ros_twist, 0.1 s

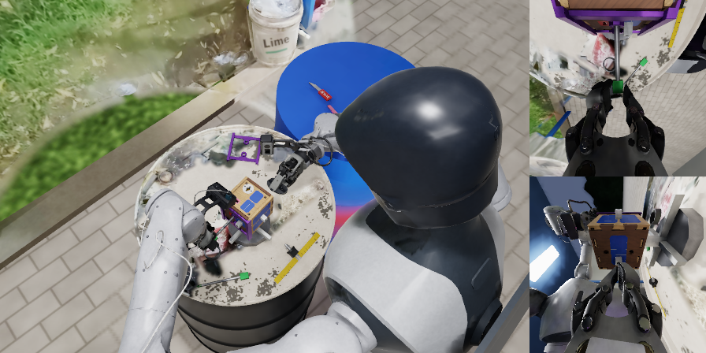R 387 -53 133, -6 100 -1, 0 -1 -100, 0. L 386 177 162, 2 -27 -96, -100 -7 0, 17. Camera -13 398 1192, 36 -37 -86, -72 -70 0

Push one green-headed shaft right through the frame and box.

right_twist: {linear: {x: -0.001, y: 0.029, z: -0.001}, angular: {x: 0.00, y: 0.00, z: 0.00}}
right_gripper: {position: 0.000}
left_twist: {linear: {x: 0.000, y: 0.000, z: 0.000}, angular: {x: 0.00, y: 0.00, z: 0.00}}
left_gripper: {position: 0.000}
